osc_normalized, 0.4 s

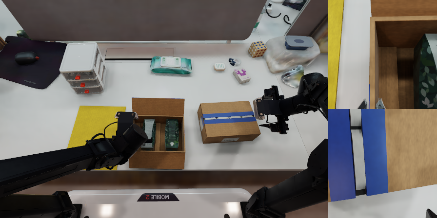R 333 -388 91, 26 32 -91, 96 2 29, 88. L 265 116 63, 66 -1 -75, -2 -100 -1, 4. Camera 0 -4 704, 50 -1 -86, -1 -100 1

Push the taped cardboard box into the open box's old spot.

[0.065, 0.136, 0.267, 0.199, 0.218, -0.045, -1.00, 0.006, 0.002, 0.006, 0.006, -0.010, 0.009, 0.46]
